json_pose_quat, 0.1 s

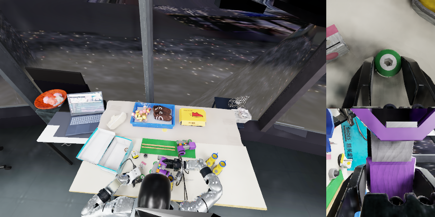R 252 -12 164, -4 100 -1, 0 1 100, 51. L 206 120 13, 39 -64 -66, -86 -52 0, 31. Camera -85 -15 1019, 67 5 -74, 11 -99 3
{"right": {"position": [0.252, -0.012, 0.164], "rotation": [0.014, 0.015, -0.712, -0.702], "gripper": 0.051}, "left": {"position": [0.206, 0.120, 0.013], "rotation": [0.204, 0.794, -0.447, 0.358], "gripper": 0.031}}

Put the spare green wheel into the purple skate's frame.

{"right": {"position": [0.253, -0.012, 0.164], "gripper": 0.010}, "left": {"position": [0.209, 0.118, 0.027], "rotation": [0.210, 0.790, -0.457, 0.350], "gripper": 0.000}}
